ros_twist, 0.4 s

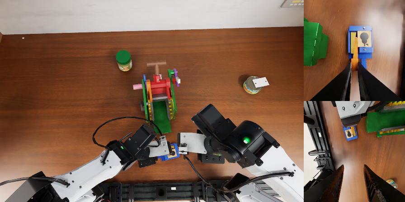R 146 -127 163, 9 12 -99, 99 -7 8, 45. L 148 20 20, 8 -48 -87, -98 -20 2, 13. Camera 67 31 785, 36 0 -93, -2 -100 -1

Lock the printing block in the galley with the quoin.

right_twist: {linear: {x: 0.000, y: 0.000, z: 0.000}, angular: {x: 0.00, y: 0.00, z: 0.00}}
right_gripper: {position: 0.046}
left_twist: {linear: {x: 0.000, y: 0.000, z: 0.000}, angular: {x: -0.01, y: 0.00, z: 0.01}}
left_gripper: {position: 0.025}
